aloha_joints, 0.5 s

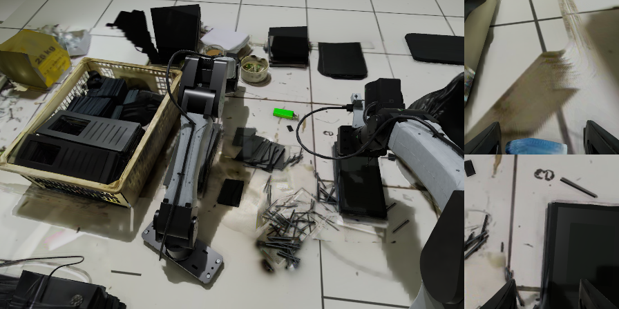R joints 30 109 87 -38 0 0, 410 7 121, 41 24 -88, 51 -86 0, 46. L joints 21 152 118 -51 -64 -82, 413 554 13, -29 85 -44, 95 31 -3, 60. Camera -122 6 717, 48 32 -82, 55 -84 0
[0.373, 2.652, 2.055, -0.887, -1.114, -1.439, 0.61, 0.522, 1.910, 1.510, -0.671, -0.004, -0.007, 0.47]

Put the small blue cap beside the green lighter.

[0.380, 2.651, 2.052, -0.900, -1.076, -1.433, 0.43, 0.522, 1.910, 1.510, -0.671, -0.004, -0.007, 0.47]
